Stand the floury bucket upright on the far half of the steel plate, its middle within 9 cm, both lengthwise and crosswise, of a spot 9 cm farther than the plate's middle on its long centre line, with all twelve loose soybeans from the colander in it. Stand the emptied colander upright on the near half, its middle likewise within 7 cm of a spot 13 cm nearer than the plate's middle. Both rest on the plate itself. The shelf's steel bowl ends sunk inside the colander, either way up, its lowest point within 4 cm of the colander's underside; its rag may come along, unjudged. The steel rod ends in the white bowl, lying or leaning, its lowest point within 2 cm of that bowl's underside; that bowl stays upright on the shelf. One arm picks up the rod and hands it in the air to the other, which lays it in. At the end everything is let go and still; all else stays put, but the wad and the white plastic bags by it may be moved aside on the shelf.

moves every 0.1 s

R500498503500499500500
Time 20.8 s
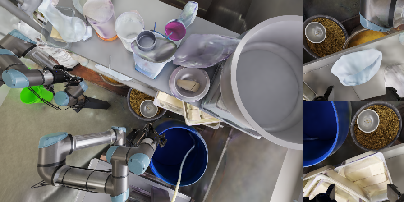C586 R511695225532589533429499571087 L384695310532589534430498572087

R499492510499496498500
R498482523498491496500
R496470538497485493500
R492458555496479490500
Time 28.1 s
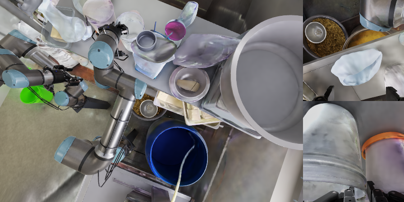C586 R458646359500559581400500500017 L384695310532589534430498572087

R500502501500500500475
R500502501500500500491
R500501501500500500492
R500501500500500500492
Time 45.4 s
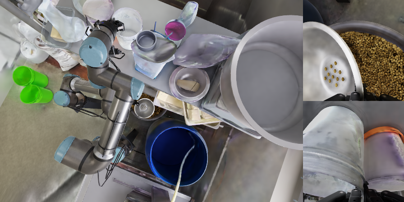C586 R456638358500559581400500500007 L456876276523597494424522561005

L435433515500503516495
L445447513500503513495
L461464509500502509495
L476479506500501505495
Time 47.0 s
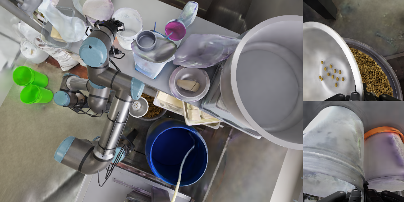C586 R456638358500559581400500500007 L441859280510599493424512564005

L512444499500510501495
L510428501500513501495
L507414502500515501495
L502401504500517501495
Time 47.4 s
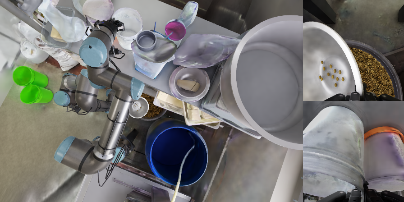C586 R456638358500559581400500500007 L444843280508599492431511572005

L494392506499519501495
L484385508499520501495
L473382510499521501495
L462383511499522501495
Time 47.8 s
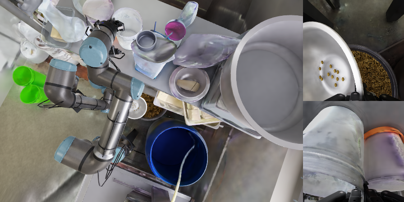C586 R456638358500559581400500500007 L442816282506599490443511582005

L452386513499522501495
L443392514499522501495
L437401514499521501495
L433411514499520501495
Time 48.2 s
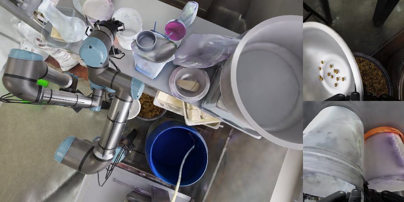C586 R456638358500559581400500500007 L430790285503599489459511591005

L432423513499518501495
L435435512498517501495
L441448510498514501495
L450460508499512501495
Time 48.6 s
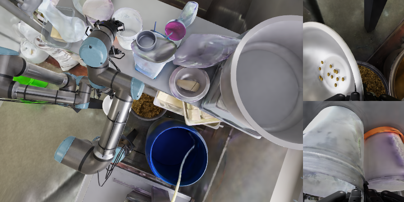C586 R456638358500559581400500500007 L414773288500599487472512595005

L463472505499508500495
L476483503500505500495
L486491502
L493496501
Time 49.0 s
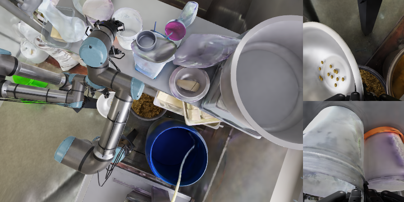C586 R456638358500559581400500500007 L407768289500599487477513597005

L496498501
L498499500
hold
hold
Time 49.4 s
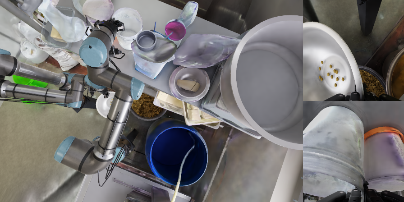C586 R456638358500559581400500500007 L407767289500599487478513597005

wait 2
L499494505500497500495
L493476520500489499495
L481451541500478498495
L463424561499465497495
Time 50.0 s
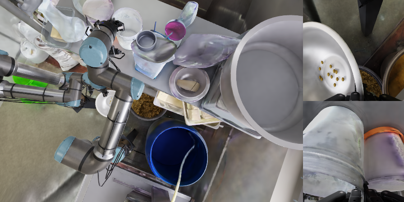C586 R456638358500559581400500500007 L405762293501599487470512595005

L440403574499455496495
L446419561500462497495
L428413558500458497495
L416416549500458497495
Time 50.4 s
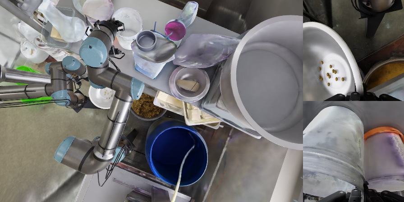C586 R456638358500559581400500500007 L391742309508599488441514579005

L431434536500467497495
L428439528500469497495
L441453518500475498496
L457467511500483498495
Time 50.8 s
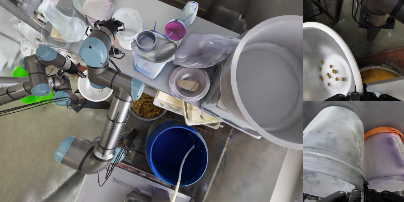C586 R456638358500559581400500500007 L375727317512599491422515561005

L472479507500489499495
L485488503500494499495
L493494502500497499495
L497496501
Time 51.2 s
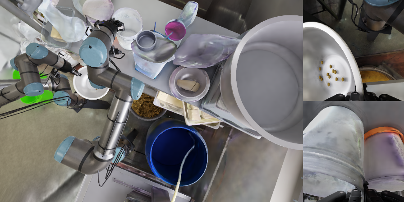C586 R456638358500559581400500500007 L369723318514599492418516556005

L499498501
hold
hold
hold
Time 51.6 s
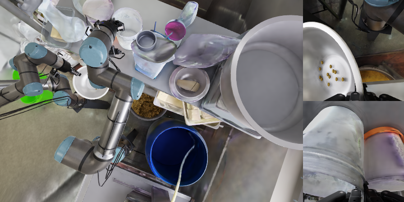C586 R456638358500559581400500500007 L369723318514599492418516555005

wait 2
R496496497500498499494
R486487487499492496494
R471472472499485491494
R454455453499476486494
R438442435500469482493
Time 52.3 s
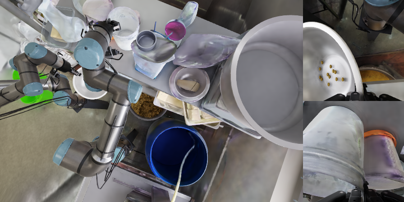C586 R450633352495560580401506489007 L369723318514599492418516555005

R426434421501463479494
R440447434501470483494
R437447429502469483494
R439450428503471484494
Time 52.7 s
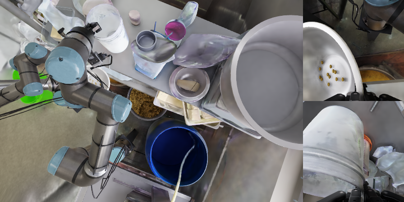C586 R435619336483561577409521463007 L369723318514599492418516555005

R441454430504472485494
R450462440504477488494
R465474458503484492494
R478484474502490495494
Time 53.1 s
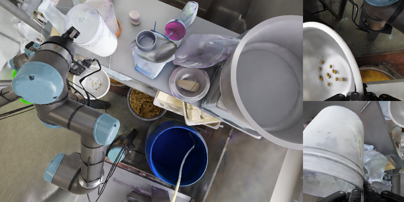C586 R423610321475561575421531447007 L369723318514599492418516555005

R488491486501495498494
R494495493
R497497496
R498498498
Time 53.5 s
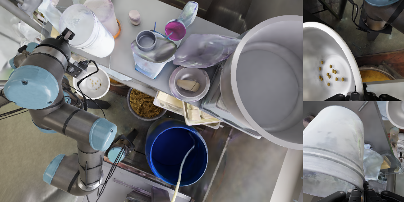C586 R421608319473561574423533445007 L369723318514599492418516555005

hold
hold
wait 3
R503502498
R508507491499502501494
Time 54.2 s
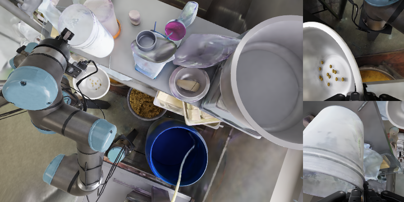C586 R420608318473561574423533445007 L369723318514599492418516555005

R517515480497504503494
R527525467495507505494
R534536453493511507494
R539548441492514509494
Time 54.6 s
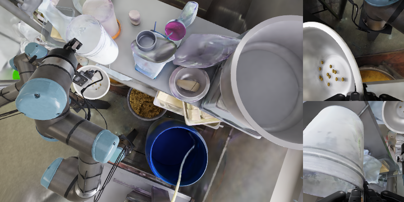C586 R426613311475563574419528448007 L369723318514599492418516555005

R540561430491516512494
R537573423491518514494
R533585420491520516494
R526595420491521517494
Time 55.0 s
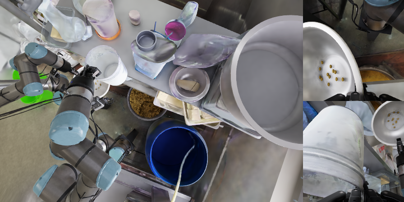C586 R435628293478565572410516459007 L369723318514599492418516555005

R519603424492522518494
R513608430494522519494
R508610438495522519494
R505608448497521518494
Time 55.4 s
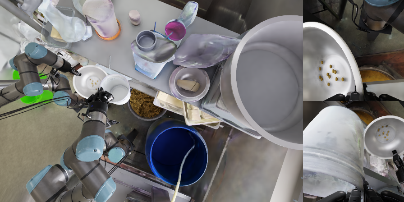C586 R439653276482567572403500476007 L369723318514599492418516555005

R503603458498520516494
R502592468499517514494
R501577476499514512494
R501558484500510509494
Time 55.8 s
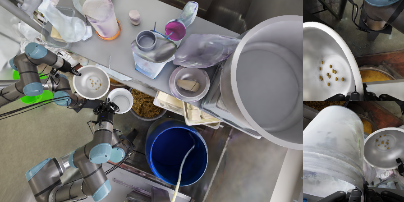C586 R439675267485565574401488490007 L369723318514599492418516555005

R501538490500507506494
R501523495500504504494
R500513498500502502494
R500507499
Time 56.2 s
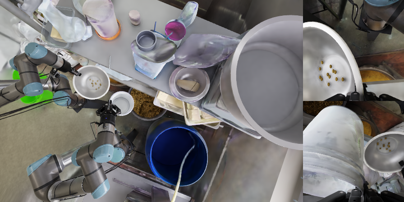C586 R439682265485565575401484495007 L369723318514599492418516555005

R500504500
R501502500
hold
hold
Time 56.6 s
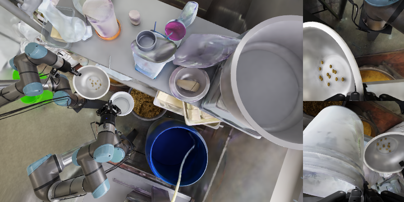C586 R439682265485565575401484495007 L369723318514599492418516555005

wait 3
R500503501500499500493
R502513504500495499493
R505527509499490497493
R507545514500484495493
R506564518500477494494
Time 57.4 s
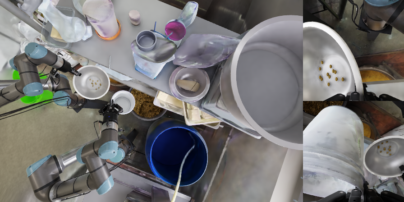C586 R441688267481565573402485488007 L369723318514599492418516555005

R503582521501471492493
R496598522502466492494
R486610520504462491494
R474618516505460491493
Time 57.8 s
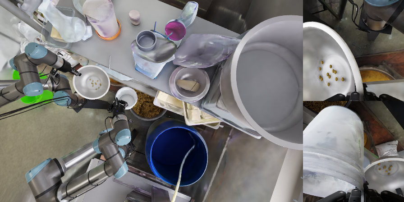C586 R441710272467566567408492462007 L369723318514599492418516555005

R463622509507459492493
R453620502508459493493
R446614494509461494493
R442603488509464495494
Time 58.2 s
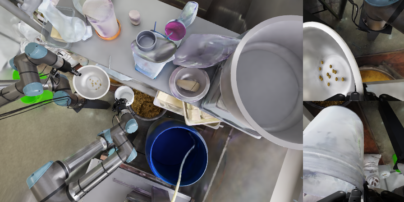C586 R431739274450565557425500434007 L369723318514599492418516555005

R444589484509469496494
R450572483508474497494
R461552485506481498494
R474533489504488499494
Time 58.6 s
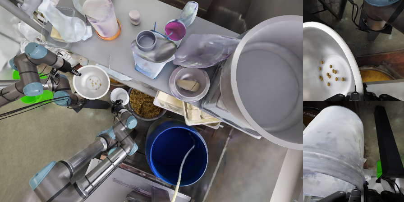C586 R419757270440563549442507419007 L369723318514599492418516555005

R485519493502493499494
R492509496501496500494
R496504498
R498502499
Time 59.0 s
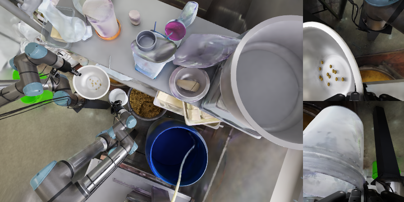C586 R417760269438563547446508416007 L369723318514599492418516555005

hold
hold
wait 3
R500499500 L501498500501500501495
R500499501 L501496499501500502495
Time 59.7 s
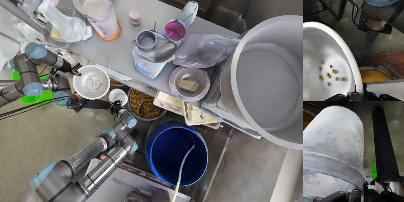C586 R416761269437563546446508416007 L369723318514599492418516555005

R499498501 L502493499502500504496
R499497502 L503490498503500506496
R498496502 L504486497504499508496
R498495503501500499494 L505483497506499509495
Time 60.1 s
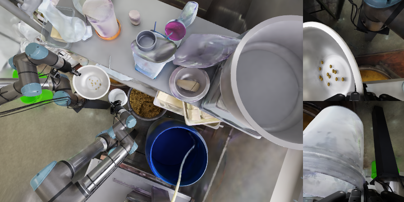C586 R416760269437563546446508416007 L370721318510599494417511555005

R498494503 L506481496506499510496
R497494503 L507480496507499511495
R497493504 L508480495507499511496
R496492504 L508480495507499511495
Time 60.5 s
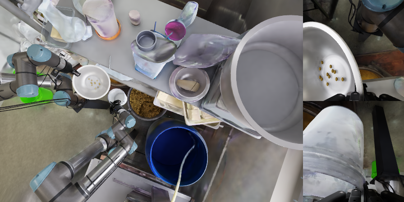C586 R415759269437563546446508416007 L371716317501600500416501555005

R496492505 L509480494507499511496
R495491505501500499494 L509480494508500511495
R495491505 L510480494508500511495
R495491505 L511481493508500512496
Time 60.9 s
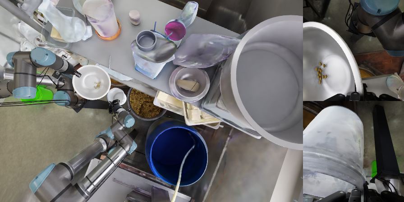C586 R413758270438563546446509416007 L373711316492600506416490554005

R495491505502499499494 L512481493508499512495
R495491505 L512481492507499512495
R495490505 L512482492507499511495
R495490505 L513482492507499511495
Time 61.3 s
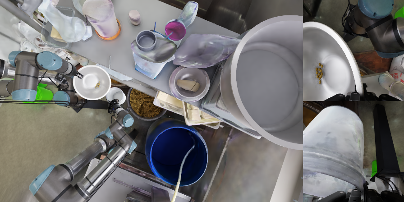C586 R412756271437563547447510416007 L376707314483598512417479552005

R496491505 L513483492508500511495
R496492504 L514483491508500511495
R497493504 L514483491508500511496
R497494504 L515484491508500511495
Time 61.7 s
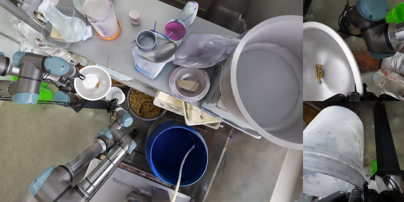C586 R411754272437563547447510416007 L379703312474595518420468550005

R497494504 L515484491507500511495
R497494504 L516485490507500511495
R497494504 L516485490507500511496
R497494503 L516485490507500511495
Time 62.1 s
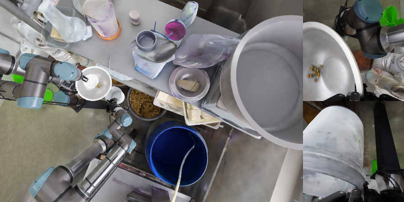C586 R410753273437563547447510416007 L383699310465591523423458548005

R498495503 L512488492506500509495
R498495503 L513488492506500509495
R498495503 L513487492506500509496
R498495503 L511490493505500507495
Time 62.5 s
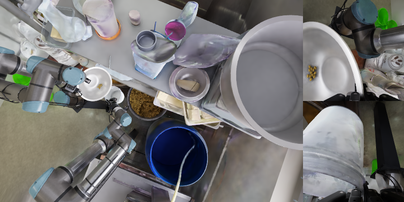C586 R409752273437563547447510416007 L386696308459587527426450546005

R498495503 L512489492505500508495
R498495503 L513489491505501508495
R498496503 L511491493504501507495
R499496502 L512490492505501508496
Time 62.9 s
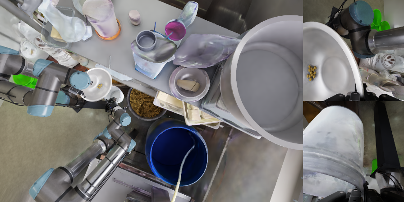C586 R409751273437563547447510416007 L389694306453583531429444544005

R499497502 L514490491505500508495
R500497502 L511491493505500507496
R500497502 L513491492505500508495
R501498502 L514491491505500508495
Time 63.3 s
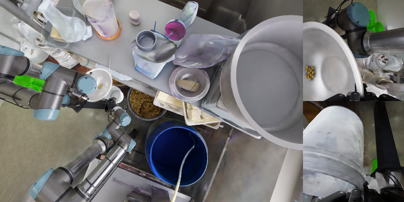C586 R408751274437563547447510416007 L392692304448579534433438541005

R501498501 L512492493504500507495
L513492491505500508496
L515491491505500508496
L512493492505500507496
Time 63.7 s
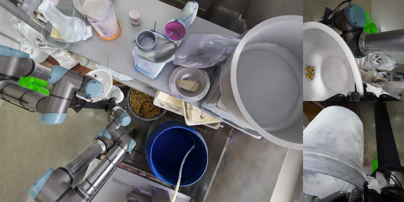C586 R408750274438563547447511416007 L395690302444574537437433539005

L514493491505501508496
L515493491506501508496
L512494492505501507495
L514494491505500508496
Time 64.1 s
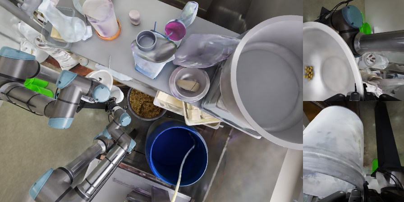C586 R409750274438563547447511416007 L398688300439569540441427536005

L515493490505500508496
L513494492504500507496
L514494491505500508496
L515494490505500508496
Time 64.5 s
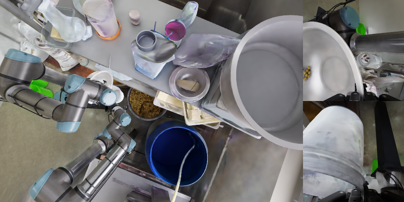C586 R409750274438563547447511416007 L401687298435563542446423533005

L513496491505500507496
L514496490505500508496
L515496489505500508496
L513496491504500507496
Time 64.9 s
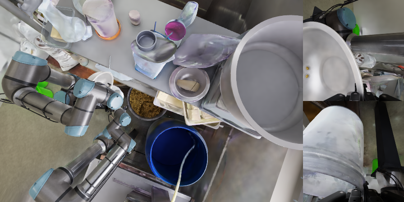C586 R409750274438563547447511416007 L405686296431557545451418530005

L515496490505501508496
L516496490505501508496
L513497491505501507496
L514497491505500507496
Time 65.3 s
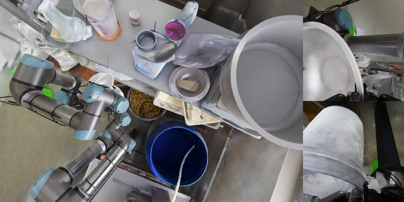C586 R409750274438563547447511416007 L408685293428551547456414527005

L514498491505500507496
L513498491505500507496
L513499491504500507496
L513499491504500507496
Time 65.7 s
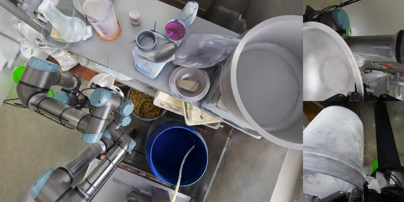C586 R409750274438563547447511416007 L411684291426546549461411523005

L512499492504500507496
L511499493504500506496
L510499493504500506496
L509499494503500505496
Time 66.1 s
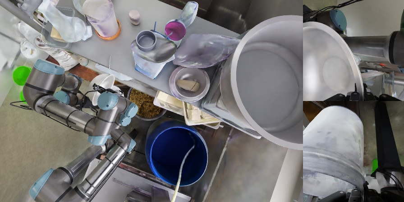C586 R409751274438563547447511416007 L414684290423540550465408520005

L509500494503500505496
L508500494503500504496
L507500495502501504496
L506500495502501503496
